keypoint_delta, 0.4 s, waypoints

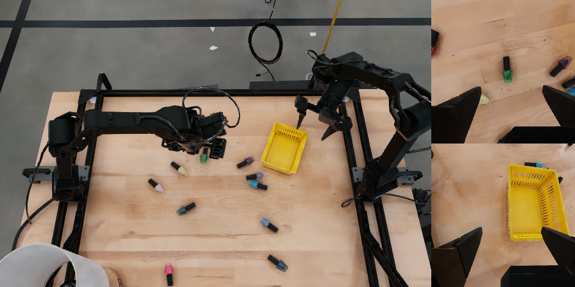R 289 947 470, -35 81 -47, -91 -18 36, 80. L -61 930 403, 15 97 19, 96 -10 -25, 80. Camera 1034, -1 91 41, 100 1 0

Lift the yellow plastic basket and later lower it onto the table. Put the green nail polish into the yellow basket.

R500500500500500500500500500 L525531511477512506472496487
